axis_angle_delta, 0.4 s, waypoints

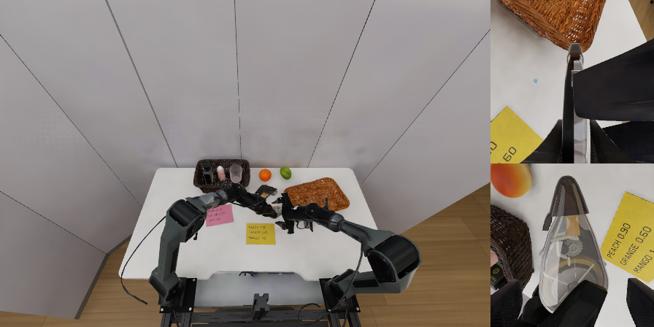R 278 -105 155, 39 50 -77, -85 -14 -52, 79. L 278 -91 138, -13 -76 -64, -56 -48 68, 15. Camera -123 22 972, 64 1 -77, 1 -100 -1

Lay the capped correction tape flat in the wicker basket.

right position: 0.4 -1.1 -0.8; rotation: -0.81 -0.44 0.39 2.7; gripper: 8.0
left position: 0.0 -1.4 0.2; rotation: -0.29 0.85 0.44 7.7; gripper: 0.0
